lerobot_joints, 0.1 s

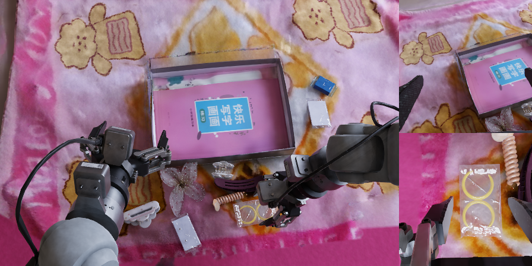R joints 17 56 -99 93 45 -14 -24, 344 -29 32, -8 41 -91, 98 20 0, 63. L joints 86 -45 -22 -137 -53 34 -33, 430 212 264, 82 -12 -56, -14 -99 0, 100. Camera 94 94 1064, 38 1 -93, 2 -100 0
{"right_j1.pos": 17.4, "right_j2.pos": 55.8, "right_j3.pos": -99.1, "right_j4.pos": 93.0, "right_j5.pos": 44.6, "right_j6.pos": -13.9, "right_j7.pos": -24.1, "right_grip.pos": 63, "left_j1.pos": 85.8, "left_j2.pos": -44.6, "left_j3.pos": -21.6, "left_j4.pos": -136.6, "left_j5.pos": -52.6, "left_j6.pos": 33.7, "left_j7.pos": -33.0, "left_grip.pos": 100}

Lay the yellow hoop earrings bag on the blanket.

{"right_j1.pos": 16.6, "right_j2.pos": 56.3, "right_j3.pos": -99.1, "right_j4.pos": 91.8, "right_j5.pos": 44.5, "right_j6.pos": -13.3, "right_j7.pos": -24.0, "right_grip.pos": 64, "left_j1.pos": 85.8, "left_j2.pos": -44.6, "left_j3.pos": -21.6, "left_j4.pos": -136.6, "left_j5.pos": -52.6, "left_j6.pos": 33.7, "left_j7.pos": -33.0, "left_grip.pos": 100}
